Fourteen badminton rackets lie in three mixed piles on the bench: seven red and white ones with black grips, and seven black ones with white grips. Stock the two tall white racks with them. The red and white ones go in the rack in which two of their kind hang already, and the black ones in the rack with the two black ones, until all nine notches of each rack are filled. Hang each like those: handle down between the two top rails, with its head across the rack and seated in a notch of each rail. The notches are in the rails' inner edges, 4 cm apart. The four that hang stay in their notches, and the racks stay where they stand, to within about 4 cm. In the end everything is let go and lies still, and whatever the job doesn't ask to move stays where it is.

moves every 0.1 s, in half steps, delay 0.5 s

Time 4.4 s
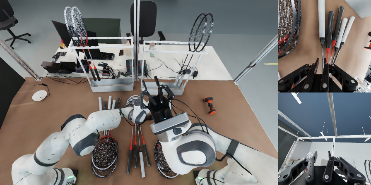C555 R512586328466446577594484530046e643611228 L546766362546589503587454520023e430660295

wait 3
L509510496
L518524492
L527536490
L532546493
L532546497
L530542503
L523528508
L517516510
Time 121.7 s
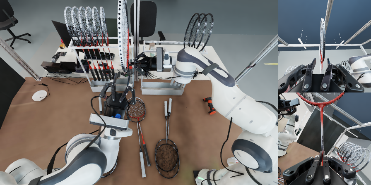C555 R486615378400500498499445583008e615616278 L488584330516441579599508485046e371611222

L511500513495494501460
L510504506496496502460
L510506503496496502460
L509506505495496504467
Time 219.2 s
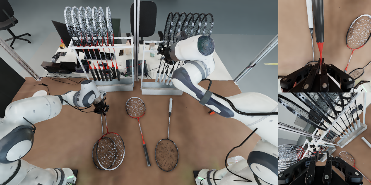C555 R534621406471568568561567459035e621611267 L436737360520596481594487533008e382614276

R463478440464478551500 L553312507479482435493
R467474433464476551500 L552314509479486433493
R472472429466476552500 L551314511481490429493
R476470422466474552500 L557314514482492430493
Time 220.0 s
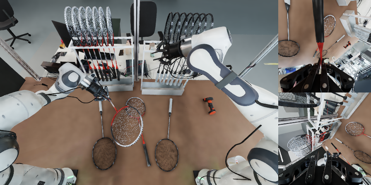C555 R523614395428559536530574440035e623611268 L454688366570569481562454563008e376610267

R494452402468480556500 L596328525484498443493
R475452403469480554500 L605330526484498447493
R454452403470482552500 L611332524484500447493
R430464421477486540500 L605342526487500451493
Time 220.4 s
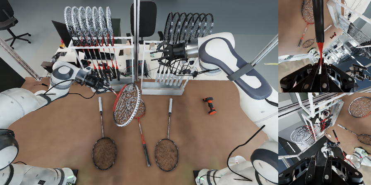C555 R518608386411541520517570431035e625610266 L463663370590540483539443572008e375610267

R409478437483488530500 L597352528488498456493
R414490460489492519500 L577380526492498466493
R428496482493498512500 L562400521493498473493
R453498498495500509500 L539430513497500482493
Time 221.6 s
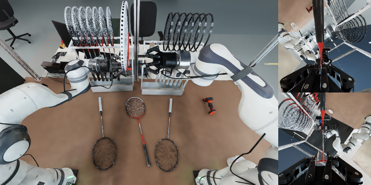C555 R500597365400504500502556417035e625610262 L492619379598486489502445584008e380613276

hold
L496502502
L496502500
hold
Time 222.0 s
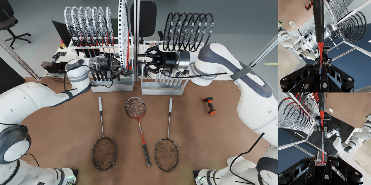C555 R500596366400502500501556417035e625610262 L493616379598484489501445583008e381614277

hold
L500498496
L500498496
L498498496
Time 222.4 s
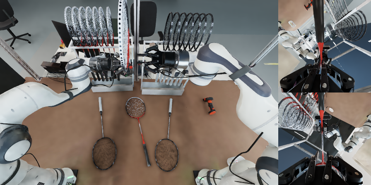C555 R499596366400501500500555417035e624610263 L493615379598484489501445583008e381614277

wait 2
R488502500
R478502501
R463502504
R453500505
R449500508
R448500510
R456498509
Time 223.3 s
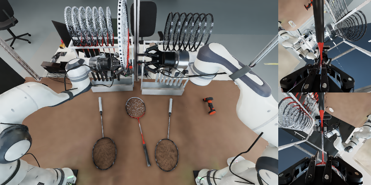C555 R499596366400501500500555417035e624610263 L493615379598484488501445583008e381614277

R463498509
R475498507
R487498506
R494498506498500499466
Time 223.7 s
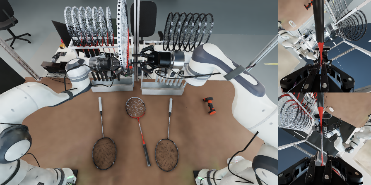C555 R493596366400501500500556417035e622611265 L493615379598484488501445583008e381614277

R497498505498500499466
R498498503498500499469
R496500502497500498480
R497500501497500498490
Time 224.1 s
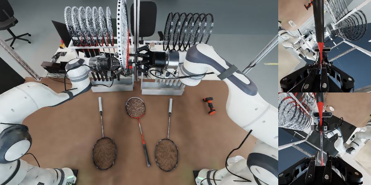C555 R488597366400501500500556417035e619612267 L493615379598484488501445583008e381614277

R497502501497500498493
R498502499498500499493 L497504501502500501527
R498502499498500499493 L496504500502500501527
L468508503502500501526
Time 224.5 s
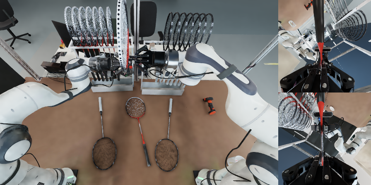C555 R487596367400500501500556417009e619612268 L493615379598484488501445583008e381614277

L446514506502500501517
L401522503499504511507
R503496499 L365532499497510521500
R503496499 L368532482493520540511
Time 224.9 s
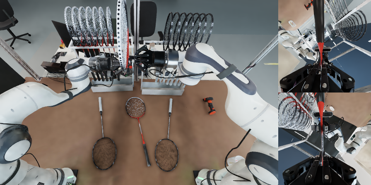C555 R487596367400500501500555417008e619612268 L493615379598484488501445583013e381614277

L384526469492528555511
L418520462492530567512
L441514466493528572500
L457518475499524575500
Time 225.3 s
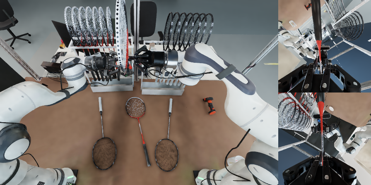C555 R487597367400501500500554416008e619612268 L484615381598484487502445583035e379613277

L460524486503520575500
L456530496507514576500
L452532500512510576500
L452530500518504577500
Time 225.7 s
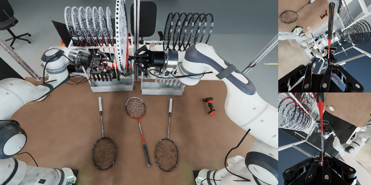C555 R487596367400501501500555416008e619612268 L465618375596509474527452584046e375613276

L451526497524500576500
L457520499530500572500
L463516500537502567500
L476510502546506561500
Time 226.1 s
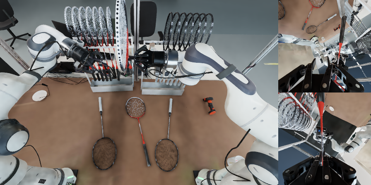C555 R487596367400501501500555416008e619612268 L457619368583544466551467580046e375614279

L486506504551510557500
L495502501557514553500
L500498504561518551500
L501498505562520549500
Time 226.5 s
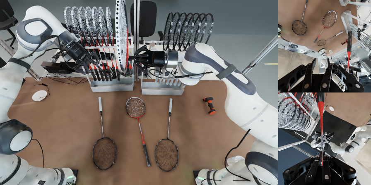C555 R487596367400501501500555416008e619612268 L448623365559576472562480576046e377615280

L498502503562522549500
L496506502562524549500
L496508500562524549500
L493508496561524551500
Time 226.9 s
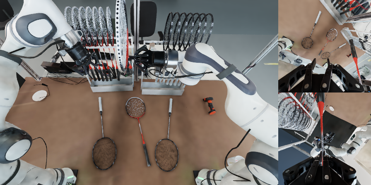C555 R487596367400501501500555416008e619612268 L445623363532594491570483569046e381613275

L492508493562526554500
L492508493562526554500
L493508492562526554500
L493506492562526554500
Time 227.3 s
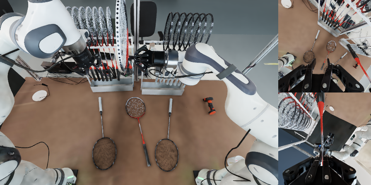C555 R487596367400501501500555416008e619612268 L444621363508598519579483559046e382610264

L494506490562524554500
L495504488562524554500
L497504485562524554500
L500502484561524551500
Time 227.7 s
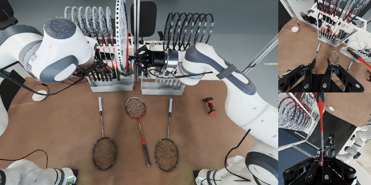C555 R487596367400501501500555416008e619612268 L443621363486588546587489547046e378608250

L501502482561524551500
L504498481561524551500
L506498478561524551500
L515488465562532545500
